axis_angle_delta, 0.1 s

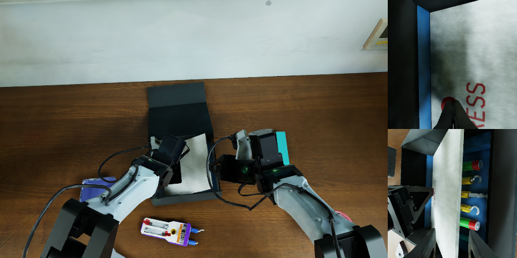R 377 -65 118, 34 66 -66, 8 -73 -68, 27. L 401 86 37, 37 4 -93, 8 -100 -1, 0. Camera 60 -7 941, 47 0 -88, -3 -100 -1

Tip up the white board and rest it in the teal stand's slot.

right position: 0.0 0.0 -0.9; rotation: -0.29 0.96 0.00 1.6; gripper: 2.6
left position: -0.2 -0.1 -0.3; rotation: -0.42 0.89 -0.17 1.1
